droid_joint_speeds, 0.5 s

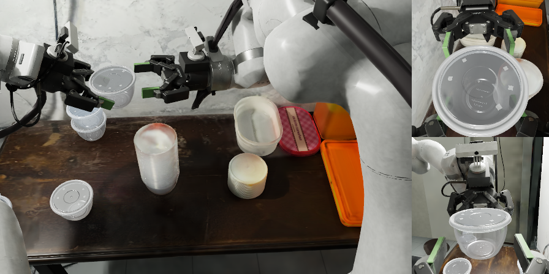R joints 42 27 -27 -118 104 76 -139, 461 135 310, -26 95 14, 96 27 0, 91. L joints -65 -58 73 -152 4 143 77, 445 201 287, 20 -77 -61, -97 -25 0, 79. Camera -189 15 829, 67 -4 -74, -6 -100 1

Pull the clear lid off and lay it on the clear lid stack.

[0.00, 0.00, 0.00, 0.00, 0.00, 0.00, 0.00, 0.00, 0.01, 0.02, -0.01, 0.00, -0.03, 0.00, 0.02, 0.51]
